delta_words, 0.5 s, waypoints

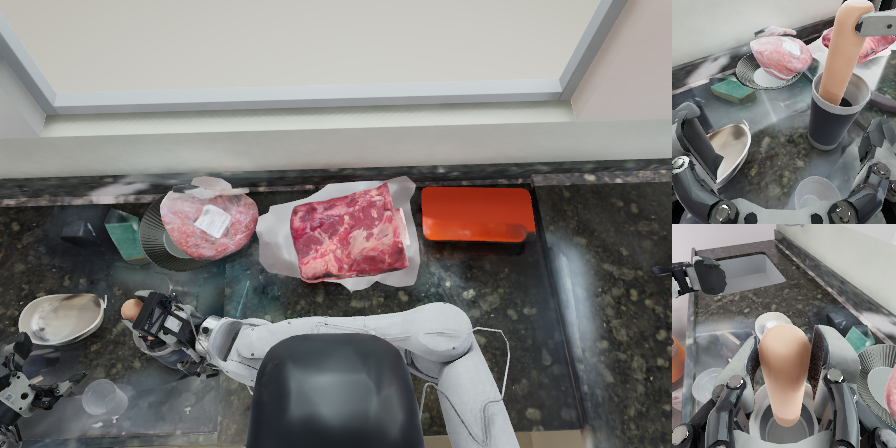R -368 994 314, -94 8 33, 34 0 94, 42. L -501 1022 244, 50 14 86, 86 0 -50, 120. Camera 1262, 0 90 44, 100 0 0

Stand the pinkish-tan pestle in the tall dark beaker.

R down 60 tipaway 0 close 42 L right 0 open 1
